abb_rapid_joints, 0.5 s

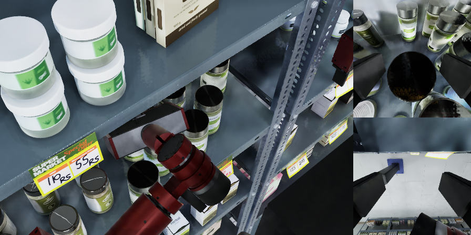R joints 140 -69 62 116 62 -142 -120, 290 -435 113, 0 -2 -100, 1 -100 2, 78. L joints 19 101 159 82 160 92 -64, 490 57 123, 75 -16 -65, -20 -98 0, 78. Camera 5 318 888, 46 -36 -81, -62 -78 0
T_ROB_R: MoveAbsJ [140.0,-69.5,61.7,116.1,62.1,-141.7,-119.6], vmax, fine, tool0;
T_ROB_R: g_MoveTo 77.8;
T_ROB_L: MoveAbsJ [18.8,100.6,158.5,82.3,160.2,91.6,-63.8], vmax, fine, tool0;
T_ROB_L: g_MoveTo 78.0;

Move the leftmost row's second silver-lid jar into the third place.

T_ROB_R: g_MoveTo 77.0;
T_ROB_L: MoveAbsJ [19.0,100.0,161.1,81.9,160.4,90.1,-66.0], vmax, fine, tool0;
T_ROB_L: g_MoveTo 71.0;
